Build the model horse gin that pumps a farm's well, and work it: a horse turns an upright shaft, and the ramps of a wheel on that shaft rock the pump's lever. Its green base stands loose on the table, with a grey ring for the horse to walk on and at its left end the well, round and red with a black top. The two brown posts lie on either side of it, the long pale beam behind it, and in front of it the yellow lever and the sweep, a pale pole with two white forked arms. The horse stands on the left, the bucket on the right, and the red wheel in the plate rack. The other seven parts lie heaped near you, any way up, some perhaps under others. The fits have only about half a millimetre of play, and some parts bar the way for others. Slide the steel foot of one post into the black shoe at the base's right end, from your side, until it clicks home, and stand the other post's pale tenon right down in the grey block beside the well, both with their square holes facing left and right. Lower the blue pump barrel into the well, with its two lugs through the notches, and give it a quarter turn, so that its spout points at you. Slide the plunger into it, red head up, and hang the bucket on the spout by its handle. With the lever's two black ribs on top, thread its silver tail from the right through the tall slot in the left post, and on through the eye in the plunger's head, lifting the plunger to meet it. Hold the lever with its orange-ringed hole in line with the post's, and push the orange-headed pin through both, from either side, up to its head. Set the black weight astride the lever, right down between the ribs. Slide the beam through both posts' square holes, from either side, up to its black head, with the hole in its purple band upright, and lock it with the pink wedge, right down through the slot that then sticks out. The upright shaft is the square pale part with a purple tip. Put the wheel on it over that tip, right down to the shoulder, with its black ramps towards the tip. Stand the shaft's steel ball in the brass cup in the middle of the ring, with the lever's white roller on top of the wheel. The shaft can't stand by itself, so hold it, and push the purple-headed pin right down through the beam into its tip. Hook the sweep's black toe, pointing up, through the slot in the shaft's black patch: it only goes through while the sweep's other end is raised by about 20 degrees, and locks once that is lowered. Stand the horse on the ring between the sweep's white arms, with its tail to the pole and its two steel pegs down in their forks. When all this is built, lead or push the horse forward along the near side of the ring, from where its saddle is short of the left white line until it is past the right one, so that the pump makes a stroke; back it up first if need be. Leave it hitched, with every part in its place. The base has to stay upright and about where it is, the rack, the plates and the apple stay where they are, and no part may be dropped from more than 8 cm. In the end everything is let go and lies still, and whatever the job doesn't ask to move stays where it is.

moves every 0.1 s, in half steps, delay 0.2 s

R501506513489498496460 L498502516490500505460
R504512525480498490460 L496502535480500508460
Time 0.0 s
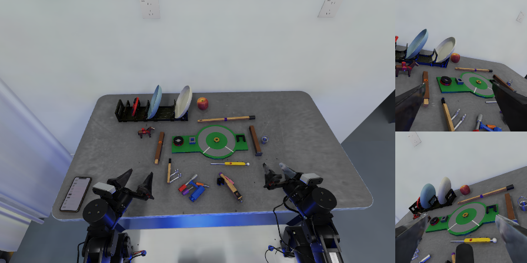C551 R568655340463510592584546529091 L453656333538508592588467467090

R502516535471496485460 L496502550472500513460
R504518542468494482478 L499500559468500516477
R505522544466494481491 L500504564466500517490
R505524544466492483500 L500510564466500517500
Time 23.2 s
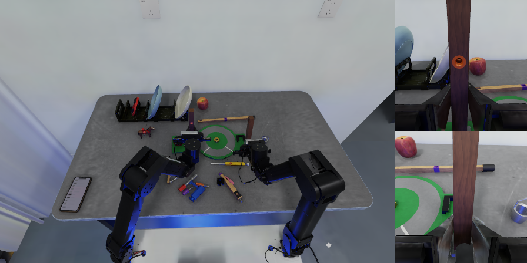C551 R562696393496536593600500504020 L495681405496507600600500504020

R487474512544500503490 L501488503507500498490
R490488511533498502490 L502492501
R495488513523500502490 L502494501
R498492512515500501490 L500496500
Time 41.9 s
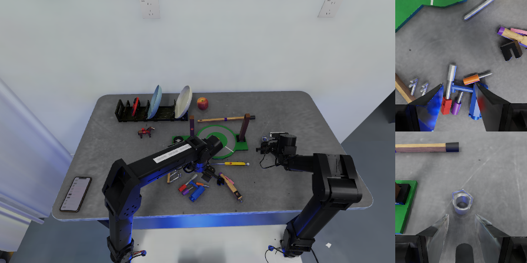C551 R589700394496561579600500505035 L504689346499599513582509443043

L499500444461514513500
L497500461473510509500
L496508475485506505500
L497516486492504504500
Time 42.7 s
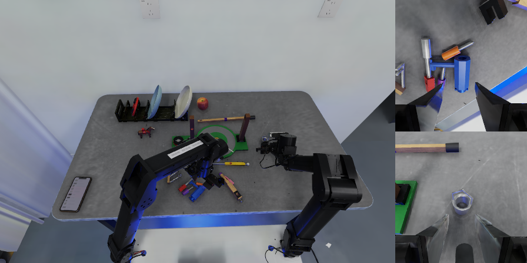C551 R589699394496561579600500505035 L504693336490599489576500435043

L498514493
L498514493496502500500
L500508496
L499504497
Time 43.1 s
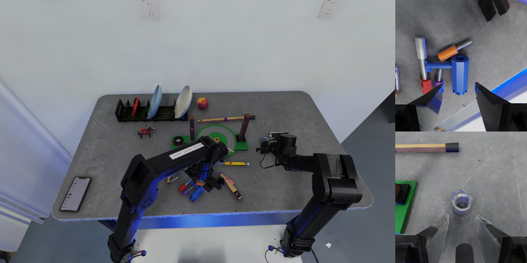C551 R589699394496561579600500505035 L504695334490599487575499434043

hold
hold
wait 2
R498512516500500500509 L496520494
R498522529499500502509 L495536492497502501500
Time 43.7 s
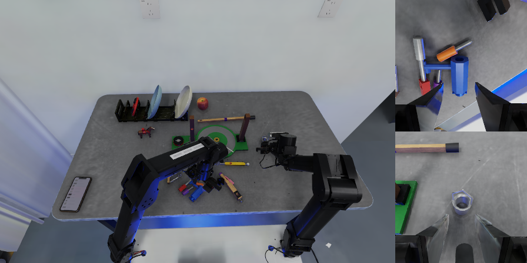C551 R589699394496561579600500505035 L504696334490599487575499434043

R498522523499500502505 L498532495
R499518519 L501526498
R499516519 L499524497
R498516518 L499524497498500499500
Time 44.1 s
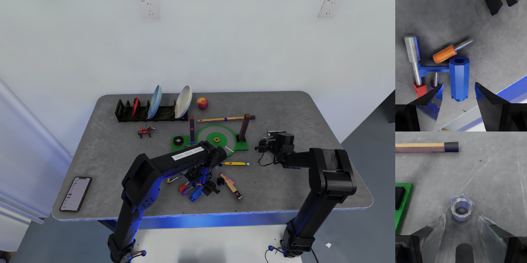C551 R589703399496561579600500505044 L503702333489598485575499434043

R497514514 L501520498
R497510509 L501514498
R499512508 L501512498
R498512510 L501514498
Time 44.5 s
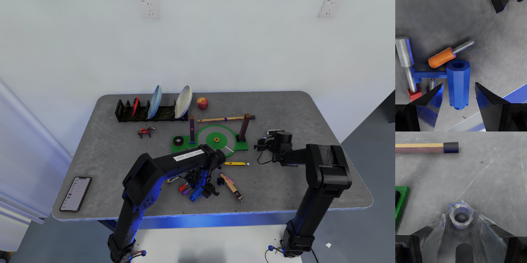C551 R589704402496561579600500506044 L503706332488598485575498433043

R498514510 L500516500
R498512510 L500514500
R499510504 L500508500
R500508500
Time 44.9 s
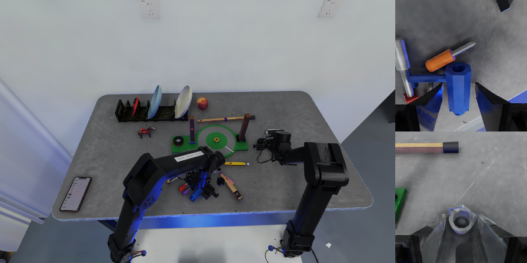C551 R589706404496561579600500506044 L502708332489598485575498433043

R500506500
R499506497
R499506497
R499506497
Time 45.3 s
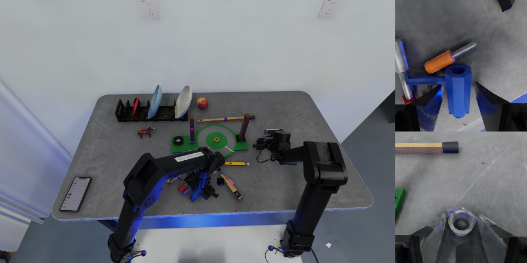C551 R589706405496561579600500506044 L502709332489598485575498433043

R499506497
R499504497
hold
hold
hold
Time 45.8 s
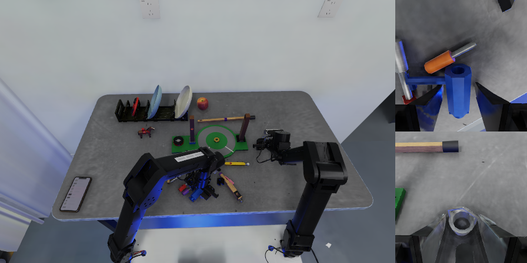C551 R589707405496561579600500505044 L502709332489598485575498433043

R500502500498502499460 L500500500500500500460
R500502500498500499460 L500500500500500500460
R500502500500500500470 L500500500500500500471
R500502500500500500470 L500500500500500500472
R502500501500500500470 L500500500500500500472
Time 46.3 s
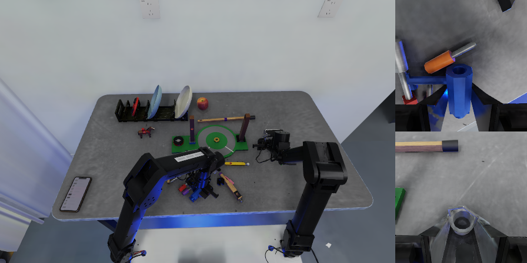C551 R589707405496561579600500505031 L502709332489598485575498433028

L500500500500500500472
R497476497 L499474502
R494450493 L499448504503500499490
R468450484502490501490 L493450519512496496490
R443466475502482501490 L486466533522492493490
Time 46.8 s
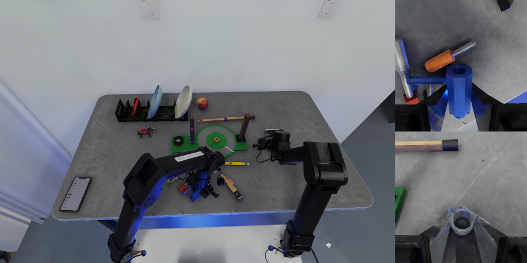C551 R589704403496562578600500505031 L503705332489598485575498433028

R433486469500480500490 L483482541524490494490
R429488472502480501490 L488486545525488494490
R428488476503478499490 L490488545526488493490
R424488476504476500490 L489488547527488491490
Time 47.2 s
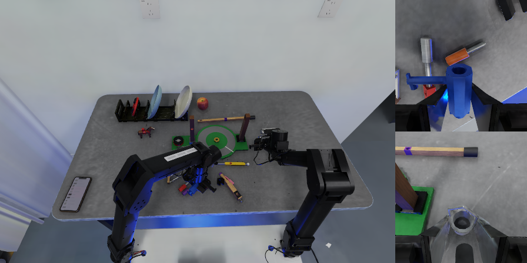C551 R578700398488562577599501515031 L500701338494600496578502437028

R452490486504484500490 L495490532519492494490
R450490490503484499490 L495490537521492495490
R438488490503480499490 L492488538524492492490
R420488485503474499490 L491486548529490491490
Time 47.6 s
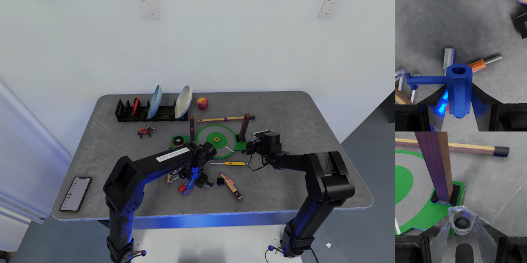C551 R567700395479562575597501526031 L498700343498600508581506442028

R448490491502484501490 L494486538522492493490
R449490494503484499490 L495488537522490493490
R437490492503480499490 L492486540524490492490
R419494489503474499490 L490484550529488491490
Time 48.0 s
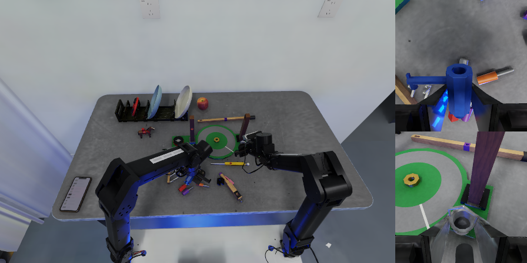C551 R556699392471563572593501537031 L496699349501598520584510446028

R447496493500482500490 L494486540522490493490
R449496494500482500490 L496486539522490493490
R436496495501478498490 L493484542525490490490
R416496490501470498490 L489480552529488490490
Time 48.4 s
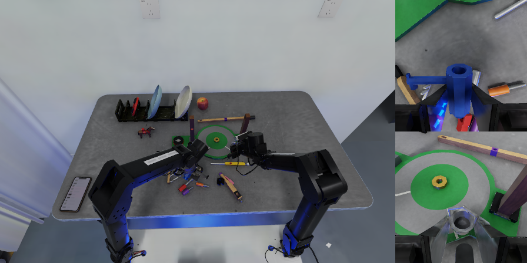C551 R545699391463563568588500548031 L494698355504595531587512452028

R447496493501480498490 L494482540524490494490
R448496496501480498490 L495482543526490493490
R435498497499476497490 L492480550529488490490
R432498494498474499490 L491478552529488490490
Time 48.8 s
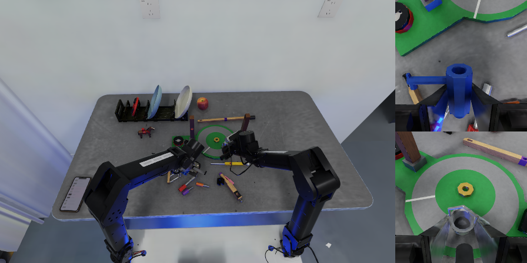C551 R533700390455564562581499559031 L492697361506590543590514458028

R463498495500484500490 L489474560536486488490
R490498498 L484472567542484486490
R496494500 L483468575544482484490
R496494500 L484464579546482485490
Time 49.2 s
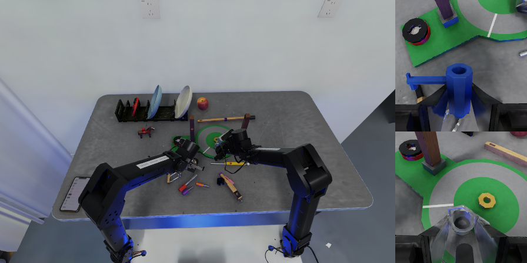C551 R525700389449565556574500567031 L489696369507581558593515468028

R496494500 L484464577546482485490
R496494500 L483464575547482483490
R497496501 L481462574547482483490
L481460574549482484490
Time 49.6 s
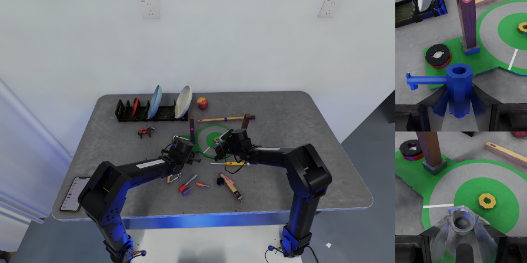C551 R525700389449565556574499568031 L485693382507564577597513481028

L480460571549482484490
L480458571547482483490
L487462546532488488490
L487464540529488490490
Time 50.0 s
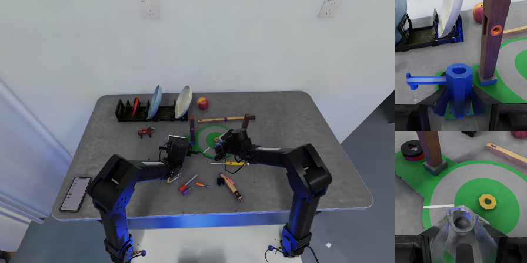C551 R525700389449565556573499568031 L481690394503543590599508493028

L488466543532488488490
L486470544532488488490
L489468530524492492490
L495478519517494494490
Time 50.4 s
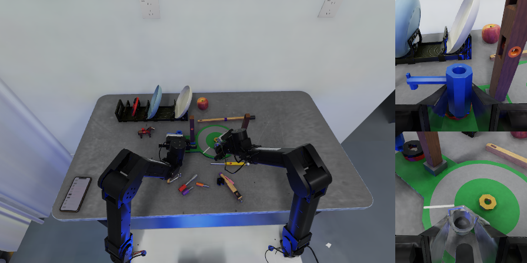C551 R525700389449565556573499568031 L479689400499530595600504500028

L497490514513496494490
L497498509510496495490
L497496509510496495490
L497496509510496495490
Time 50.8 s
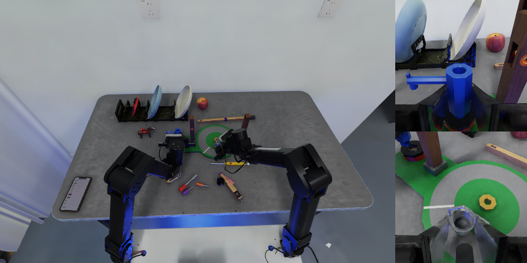C551 R525700389449565556573499568031 L478690403498525597600502501028

L497496509510496495490
L497494509510496495490
L497488509510496495490
L497484508508496496490
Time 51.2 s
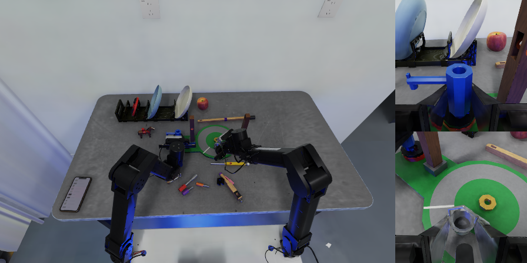C551 R525700389449565556573499568031 L478692403498523597600501502028

L498484506507498498490
L497486503505498498490
L499486504505498498490
L499486504505498498490
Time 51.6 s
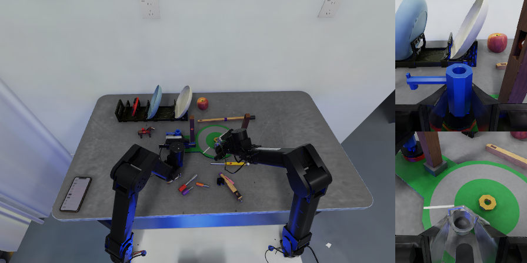C551 R525700389449565556573499568031 L478692404497522597600501503028

L499486504505498498490
L499490502
L499494502
hold
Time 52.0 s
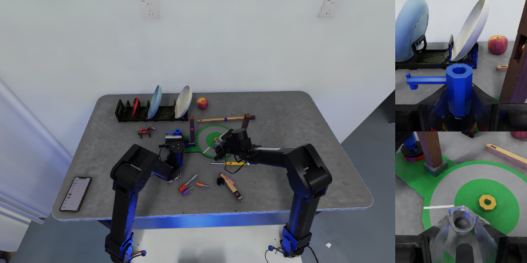C551 R525700389449565556573499568031 L478691404497520598600501503028

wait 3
L500502500501498498490
L499506502501496496490
L497506501
L500506500
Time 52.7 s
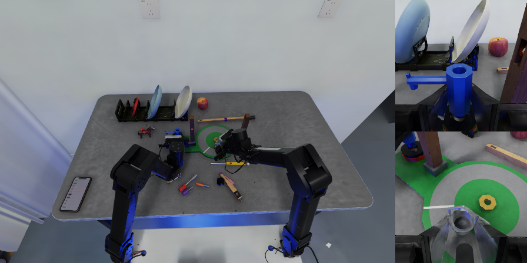C551 R525700389449565556573499568031 L477690405495519598600500505028

hold
L501504498
L501506498
L501506498
L501506498
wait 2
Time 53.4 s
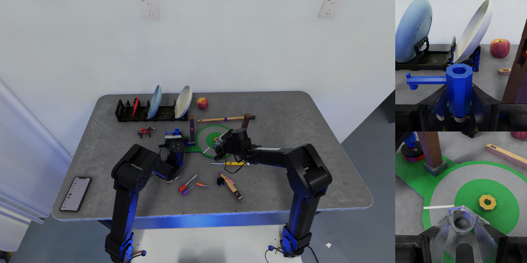C551 R525700389449565556573499568031 L477691405495519598600499506028

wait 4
L502506501499502502490
L502510501
L502510501
L502508501
L502506501
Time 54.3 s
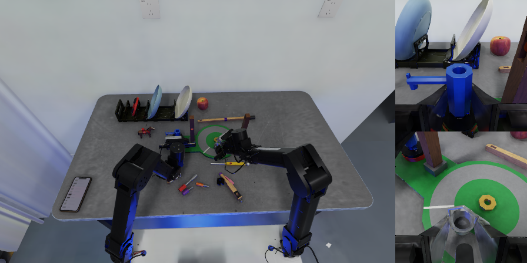C551 R525700389449565556573499568031 L477693405495520598600499505028

L502504501
hold
hold
L500506500
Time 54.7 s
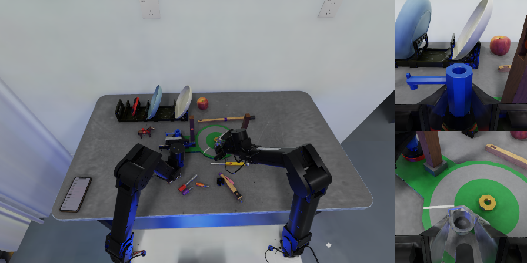C551 R525700389449565556573499568031 L477693405495519598600499505028

L500510500
L500512500497502501490
L500514500
L501510498
L500508500
L500504500
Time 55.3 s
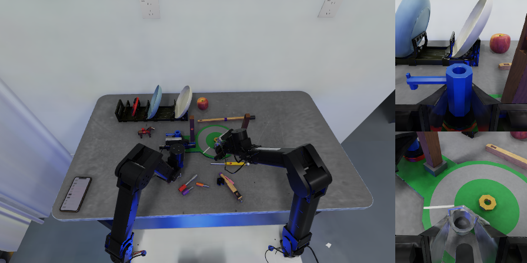C551 R525700389449565556573499568031 L477695405495520598600499505028

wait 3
L500502500499490502490
L498500499499480502490
L496500499498468499490
L494502498499464497490
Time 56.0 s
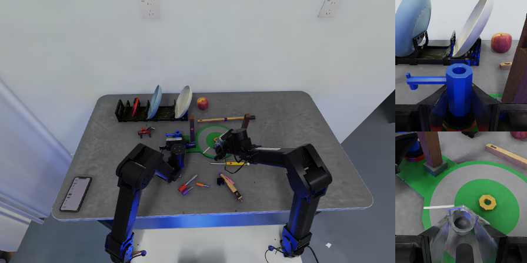C551 R525700389449565556573499568031 L477695405490520598599500510028

L495502496501464498490
L494502498500466500490
L496502499498480499490
L499502497498492499490
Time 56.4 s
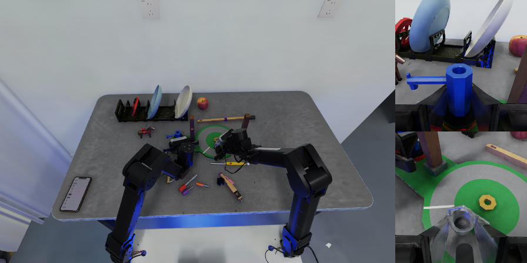C551 R525700389449565556573499568031 L477695405468520593595500532028

hold
hold
L498502499500498500514
L498502499500498500512
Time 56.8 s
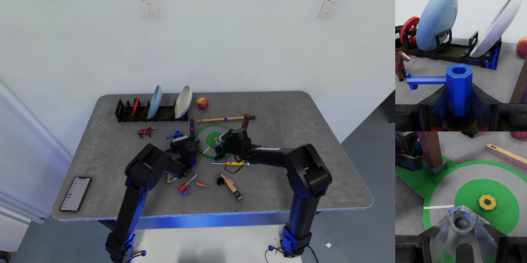C551 R525700389449565556573499568031 L476695405466520592594500535028

L500502500500500500510
L500502500
hold
hold
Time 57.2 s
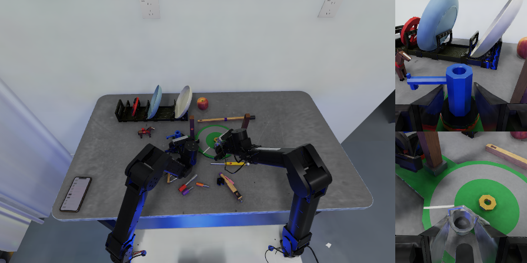C551 R525700389449565556573499568031 L476695404465520592594500535039

L510496474
L519488447500502500500
L508482437498518499500
L487482442497530501500
L477484459497538501500
L481484470497544501500
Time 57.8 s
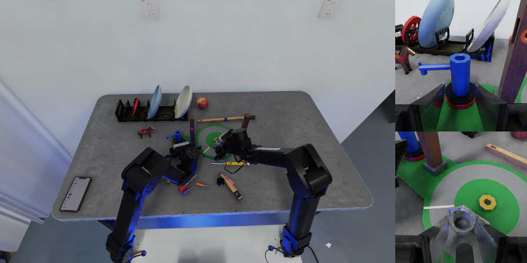C551 R525700389449565556573499568031 L477694393474522594597501526039

L486482475497546501500
L487482478497546501500
L487482483497548501500
L489484483497548501500
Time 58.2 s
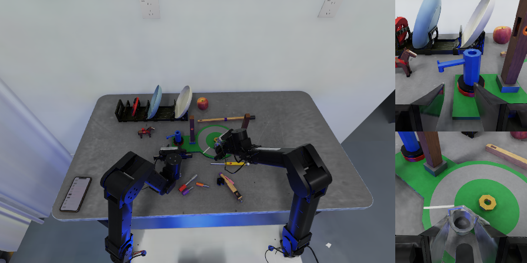C551 R525700389449565556573499568031 L472692387499526597600502500039

L492486486497548501500
L493488489497548503500
L496490494497548503500
L495490496497548503500
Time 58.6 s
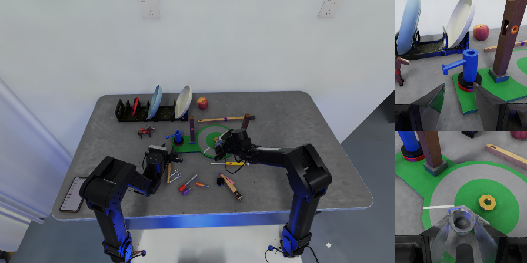C551 R525700389449565556573499568031 L468690386526528592596501473039

L498488499495548502500
L499486504497548503500
L500488506497550503500
L499492508495550502500
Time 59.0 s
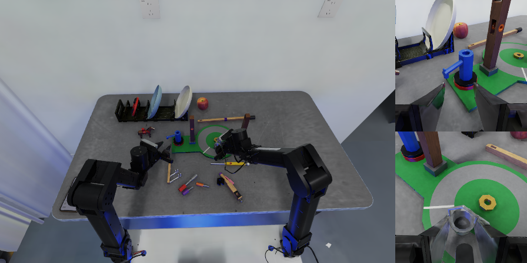C551 R525700389449565556573499568031 L466688387550531581585501447039

L500492513495548502500
L503492516495548502500
L514500514497534501500
L521506508498520499500
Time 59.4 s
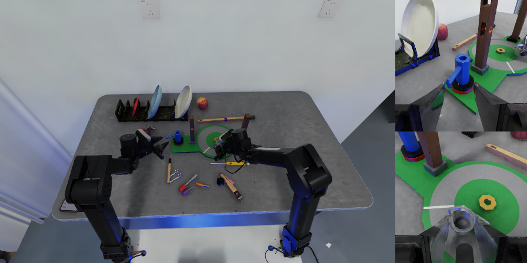C551 R525700389449565556573499568031 L465686391570534563567500426039

L523506508500512500500
L518498509502508501500
L516498508502508501500
L514500507501506498500
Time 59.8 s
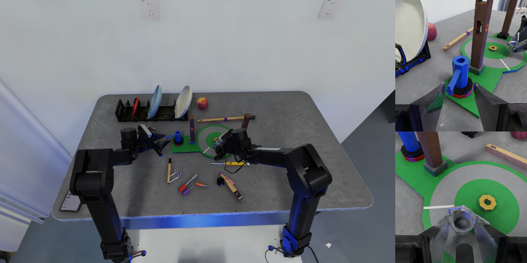C551 R525700389449565556573499568031 L467687394575535557561499421039

L514500507501506498500
L514498507501506498500
L511496504
L506496500
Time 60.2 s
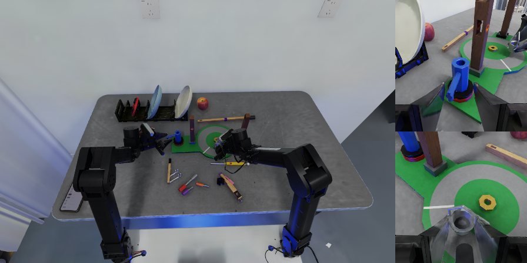C551 R525700389449565556573499568031 L469688396576535555559499419039

L505496498
L505494498
L503496497
L503496497
L503496499
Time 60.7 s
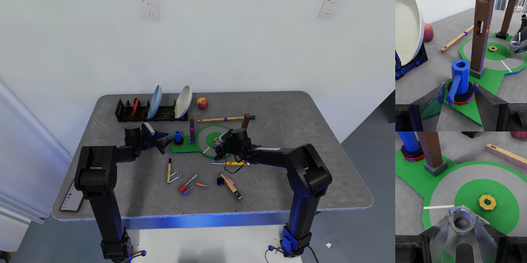C551 R525700389449565556573499568031 L470688396576535554558499419039

hold
hold
hold
hold
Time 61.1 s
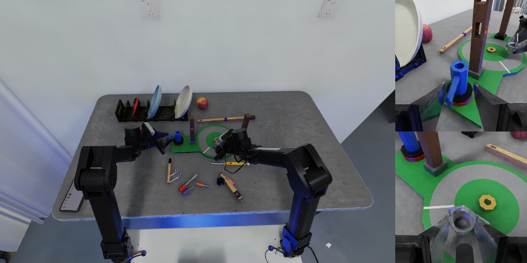C551 R525700389449565556573499568031 L470688396577535554558499418039

L515506512
L527512519
L525512518
L517508517
L515508518
L515510518
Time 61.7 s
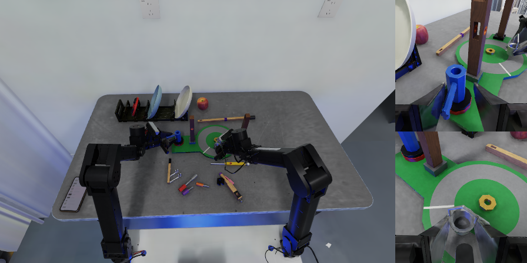C551 R525700389449565556573499568031 L475690398578534552556499417039

L514508514
L507504511
L507506511
L508506512
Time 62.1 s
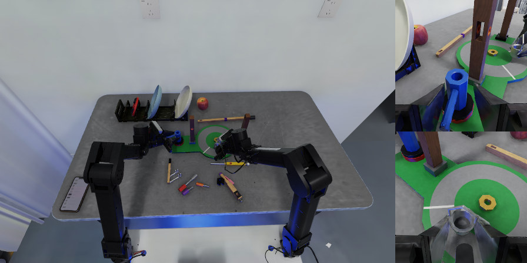C551 R525700389449565556573499568031 L478691400578534553556499417039

L510508512
L507506511
L502504507
L500502504
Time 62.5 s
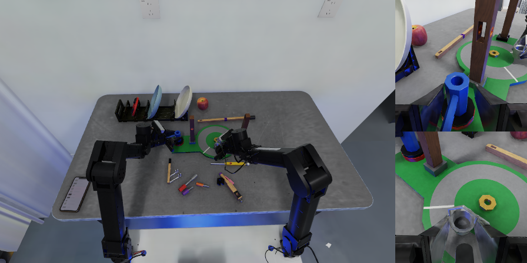C551 R525700389449565556573499568031 L480692402578535553557499418039

L498502506
L499502504
L499502504
L497502503
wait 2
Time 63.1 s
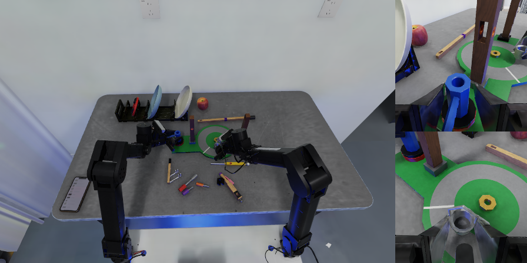C551 R525700389449565556573499568031 L480692402577535553557499418039

hold
L500502500500500500461
L500502500500500500461
L500500500500500500471
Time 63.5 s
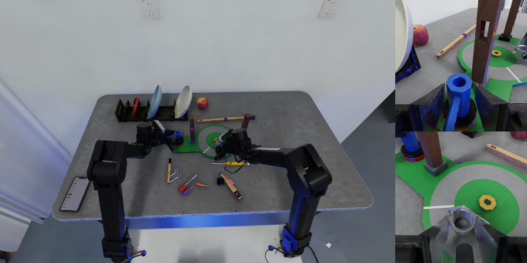C551 R525700389449565556573499568031 L480692403577535554557499418030

L500500500500500500471
L500500500500500500471
L500500500500488500490
L500500500500478500490
L499500502500466500490
L497500501498462499490
